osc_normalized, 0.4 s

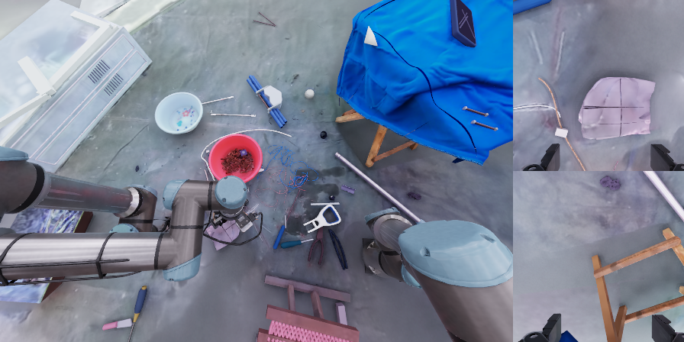R 380 -741 411, 48 3 -87, -3 100 2, 88. L 119 143 171, -17 18 -97, -66 71 25, 87. Camera 106 7 870, 28 6 -96, 8 -100 -4

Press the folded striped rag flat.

[0.000, 0.000, 0.000, 0.000, 0.000, 0.000, -1.00, -0.092, 0.020, -0.228, 0.038, 0.030, -0.001, 0.59]
